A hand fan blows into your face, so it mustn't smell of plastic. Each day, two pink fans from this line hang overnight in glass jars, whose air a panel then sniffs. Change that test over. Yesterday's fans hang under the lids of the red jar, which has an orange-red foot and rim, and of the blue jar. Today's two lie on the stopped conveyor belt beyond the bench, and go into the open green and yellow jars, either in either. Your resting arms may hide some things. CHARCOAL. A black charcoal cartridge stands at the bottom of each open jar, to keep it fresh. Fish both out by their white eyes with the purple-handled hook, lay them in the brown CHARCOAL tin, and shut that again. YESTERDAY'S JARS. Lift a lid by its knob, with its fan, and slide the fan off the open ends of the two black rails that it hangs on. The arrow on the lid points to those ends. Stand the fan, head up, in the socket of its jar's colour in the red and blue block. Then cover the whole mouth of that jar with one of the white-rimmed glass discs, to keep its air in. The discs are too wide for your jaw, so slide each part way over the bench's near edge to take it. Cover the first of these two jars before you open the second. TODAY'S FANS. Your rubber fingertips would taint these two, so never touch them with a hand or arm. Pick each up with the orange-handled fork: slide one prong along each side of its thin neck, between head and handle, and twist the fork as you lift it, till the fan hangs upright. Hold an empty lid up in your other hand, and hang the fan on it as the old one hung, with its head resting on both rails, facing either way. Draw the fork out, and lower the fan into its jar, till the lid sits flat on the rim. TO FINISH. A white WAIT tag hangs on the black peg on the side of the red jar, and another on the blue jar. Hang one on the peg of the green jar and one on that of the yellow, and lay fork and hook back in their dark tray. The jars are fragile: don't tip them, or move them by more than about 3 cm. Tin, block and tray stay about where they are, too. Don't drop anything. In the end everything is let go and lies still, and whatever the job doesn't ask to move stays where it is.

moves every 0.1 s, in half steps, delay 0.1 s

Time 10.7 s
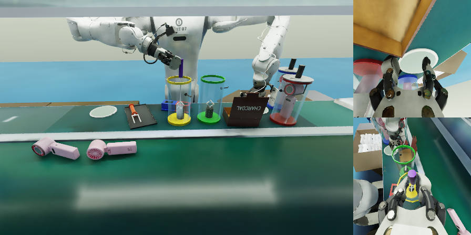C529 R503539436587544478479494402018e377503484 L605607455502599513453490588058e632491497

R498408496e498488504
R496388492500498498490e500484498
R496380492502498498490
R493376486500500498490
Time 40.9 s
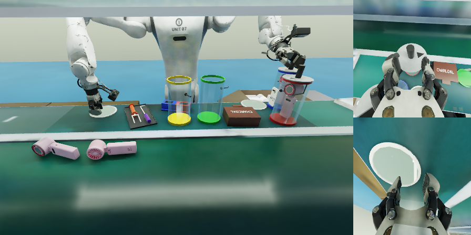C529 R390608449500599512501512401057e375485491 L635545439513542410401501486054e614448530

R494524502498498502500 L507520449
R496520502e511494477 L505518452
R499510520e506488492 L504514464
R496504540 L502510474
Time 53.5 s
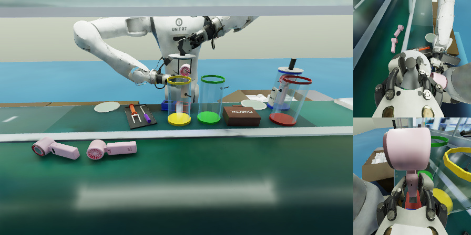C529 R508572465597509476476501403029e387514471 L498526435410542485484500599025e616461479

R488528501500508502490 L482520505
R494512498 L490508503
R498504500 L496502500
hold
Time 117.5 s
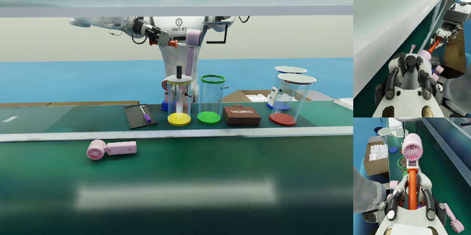C529 R493517437590539481479499402020e373488497 L533492426415526454453499588024e606438522

R508496504
R504496500
R502496498
R502494498
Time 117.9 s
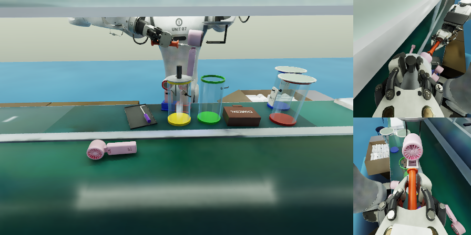C529 R493518438590539482480499402020e373488496 L533492426415525454453499588024e607439522

R500494498
R500494498
R500496498
hold
hold
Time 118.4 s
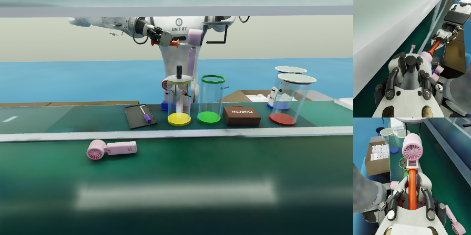C529 R493517438591538481480499402020e373488496 L533492426415525454453499588024e607439522

hold
R510498499498502494490
R520496499497504486490
R532500498499504490490
R540506498500502496490
R546504497
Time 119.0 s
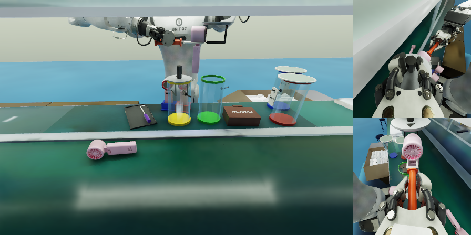C529 R499516436592531477476499403020e375487492 L533492426415525454453499588024e607439522

R546502495
R546502491
R545502487
R528502492e518500467
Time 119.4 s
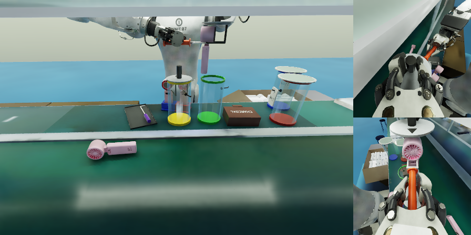C529 R508516435592531478477499403020e379483484 L533492426415525454453499588024e607439522

R524502495e514506473
R526502492
R520500495
R516500495
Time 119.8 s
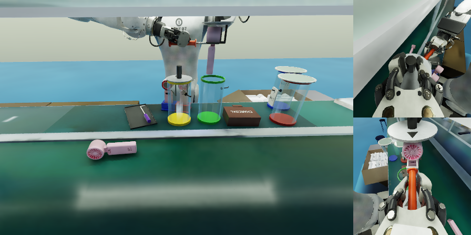C529 R513517434593531478477499403020e383482478 L533492426415525454453499588024e607439522

R516500493
R512500495
R504506498
R500510496
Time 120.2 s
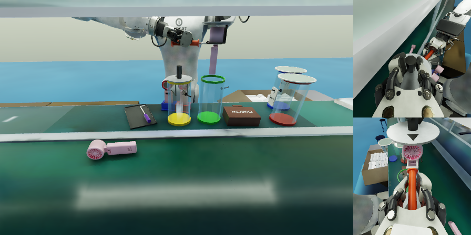C529 R515517434593531478477499403020e384481476 L533492426415525454453499588024e607439522

R500514498
R500510498
R500510498
R500510498
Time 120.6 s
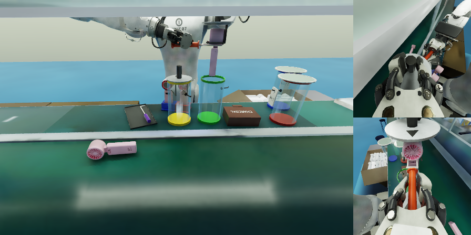C529 R515518434593531478477499403020e384482476 L533492426415525454453499588024e607439522

R500512498
R500510498
R500508498
R498506498
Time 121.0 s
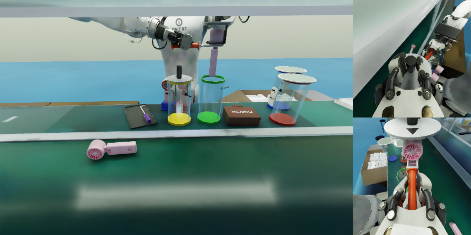C529 R515519434593531478477499403020e384482476 L533492426415526455453499588024e607439522

R498506498
R500506498
hold
hold
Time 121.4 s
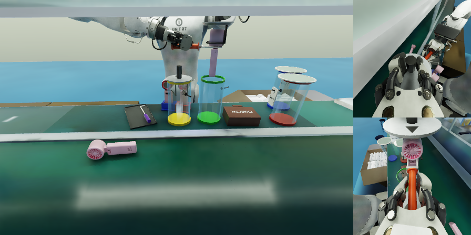C529 R515520433593531478477499403020e384483476 L533492426415526455453499588024e607439522

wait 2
R486502503
R472502506
R463500510
R459498512
R461498510
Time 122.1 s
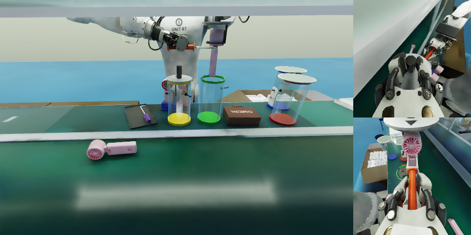C529 R508521435592531478477499403020e380485481 L533492426415525455453499588024e607439522

R466498508
R474498508
R478496507
R482498507e487520521
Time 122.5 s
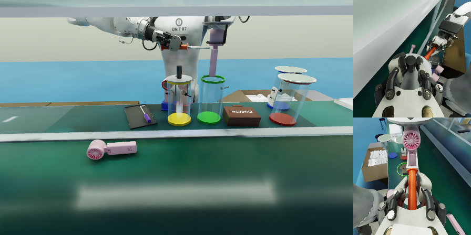C529 R502521436592531478477499403020e376488488 L533492426415525455453499588024e607439522

R486498507e489518517
R490498507
R494498506
R494498504
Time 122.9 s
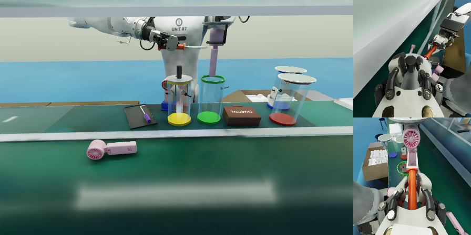C529 R500521436592531477477499403020e374490491 L533492426415525455453499588024e607439522

R492498506
R490498507
R492498506
R496498504
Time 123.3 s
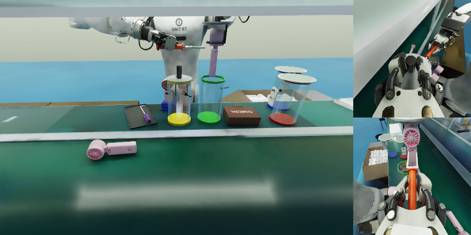C529 R498520437592531478477499403020e374491493 L533492426415525455453499588024e607439522

hold
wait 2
R486518493506504496490
R471534484512510491490
R444562467519520485490 L503498514500510500490
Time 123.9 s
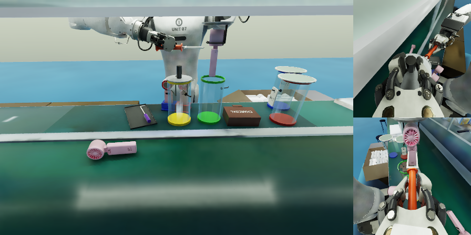C529 R496523436593529476474503403020e372494496 L533492426415525455453499588024e608440522

R426578460525526481490 L506494528502518500490
R407596457533534478490 L512494539502526500490
R401598460535536476490 L515500547500532500490e548546501
R398596466535538474490 L512520531500522502490e554554491
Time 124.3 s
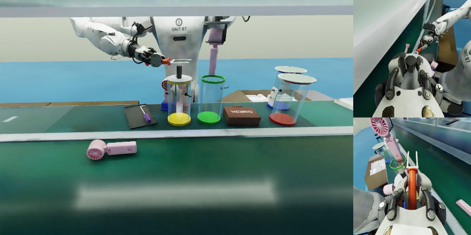C529 R479539428590521462457526413020e370501505 L534492435408527472471499596024e612444522

R396594470536538472490 L507536518500512502490
R402590476536538470490 L503562510500506500490
R407588477536538470490 L500578504
R415582483536536470490 L498578504
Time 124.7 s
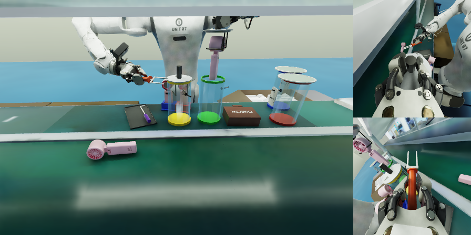C529 R460556422581513443446555436020e369504512 L535503436407527476476501597024e621454519

R419580483536534470490 L498570504
R427578486536532468490 L498560504
R433578488534532468490 L498554504
R437580488534532466490 L498546502
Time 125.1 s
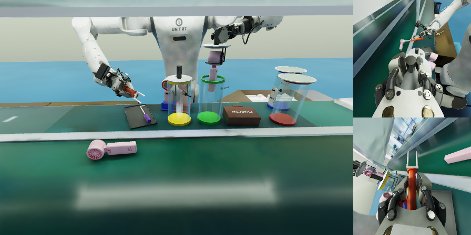C529 R444570418568511427450580466020e370506509 L535516437406526477476500597024e626462514

R439580488536530466490e506524472 L498540502
R439582488536528466490e507530476 L500536502
R437582488534528464490 L500532502
R441580489530524466490 L500528502
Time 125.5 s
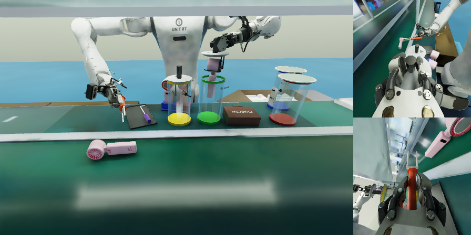C529 R431585414554515417470595497020e371510503 L535522437406526477476499597024e629467511

R443574489526522470490 L500524502
R453558493521516479490 L500522502
R466544496515510485490e506522498 L500520500
R480526495509506489490e502520506 L500512500
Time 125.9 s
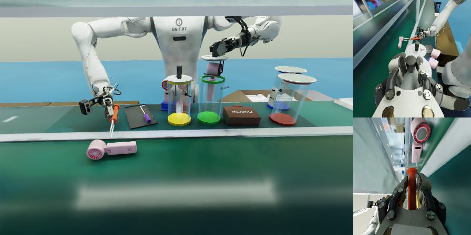C529 R422597412546519413488598515020e373514498 L535526437406526477476499597024e630470510

R484518497506506492490 L500506502
R490510499
hold
hold
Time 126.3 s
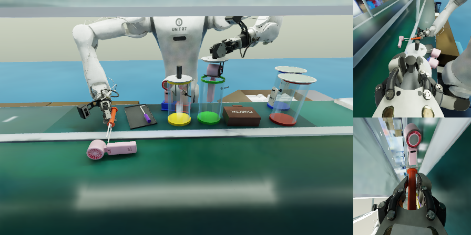C529 R419599412544520413491598518020e373516498 L535527437406526477476499597024e630471510

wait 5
R502502494502500502490 L502516502
R503506486 L504532506500500502490
R505504478 L502550504
R506504474502500502490 L500560500
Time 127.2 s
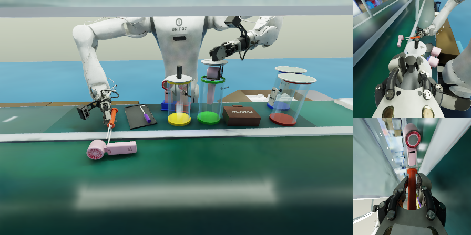C529 R420600409544521413491598519020e374517497 L535535438406526477476500597024e632477509

R504506472 L500558498
R504502470e506516498 L500552498
R504504470e506520498 L500542498
R504506472 L500534498
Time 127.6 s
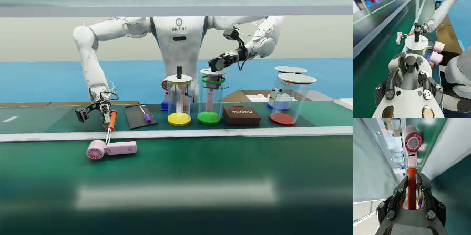C529 R421601404544522413490598519020e375519495 L535544438406526477476499597024e633485508

R504508472 L500524498
R504506472 L502520498
R504506472 L502510498500500502528
R504506472 L500504498500500502528
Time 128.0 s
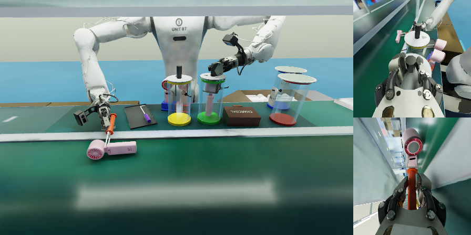C529 R422602399544522413491598519020e377521492 L535547437406525477476499597026e634490508

R503504482e504516502 L500502500500500500523
R501504486e502516508 L500502500500500498506
R499504488
R499504486
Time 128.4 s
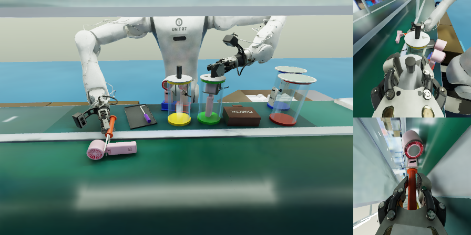C529 R422603395544522413490598519020e378523492 L535547438406525477476499597050e634491508

R503502488
R501502490
R501502488
R501502488
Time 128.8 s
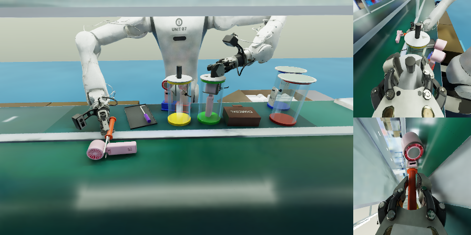C529 R423603393544522413490598520020e379524491 L535547438406525477476499597050e634491508

R501502490
R500502494e502510506
Re500508508
hold
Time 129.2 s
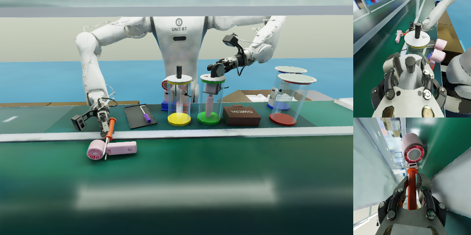C529 R423603391544522413491598519020e379525490 L535547438406525477476499597050e634490508

hold
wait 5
L524494505
L547488511
L553486513502502500500
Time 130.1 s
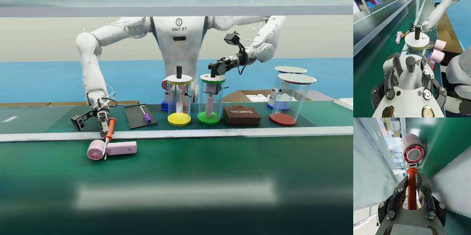C529 R423603392544522413490598520020e379526491 L539545438406524477476500597050e633486508

L543482512502504502500
L508458502499512512500
L478440493497520520500
L433432486494528528500
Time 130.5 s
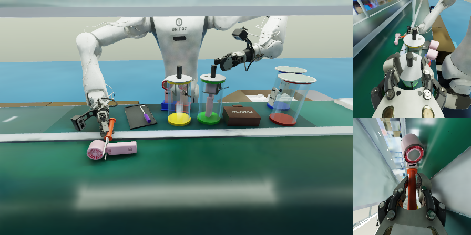C529 R423603392544522413490598520020e379526491 L541537440402517486485497599050e632488507

L405438484492532531500
L381444479490536531500
L368456474489538525500
L370490474492540506500e440516331
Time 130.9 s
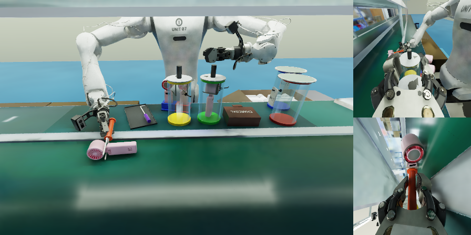C529 R423603392544522413490598520020e379526491 L522528437400499507507500600050e628514496

L372514475492542496500e429472320
L409548479493538486505e430440340
L443576481495534480505e432424366
L483582487499522480500e451440415
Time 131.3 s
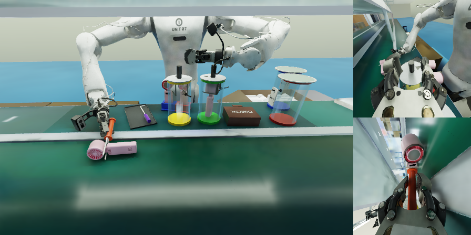C529 R423603392544522413490598520020e379526491 L505534434405502530530503595053e619513473

L510570493501512486500
L516546499502506494500
L510532501502504496500
L504518502e491488488
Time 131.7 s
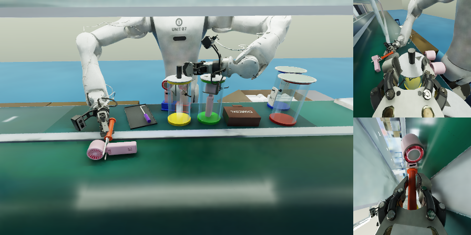C529 R423603392544522413490598520020e379526491 L507544433407508536536500593054e614507464

L500508500e493488490
hold
hold
hold
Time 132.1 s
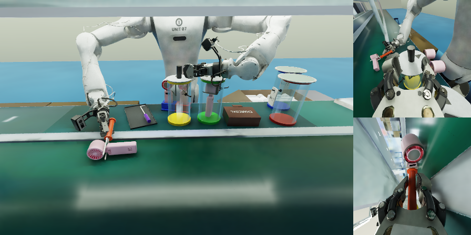C529 R423603392544522413490598520020e379526491 L507545433407508536536500593054e613506463

L477504509
L457508517
L451506525
L455506525e479486479
L465506520e481482479
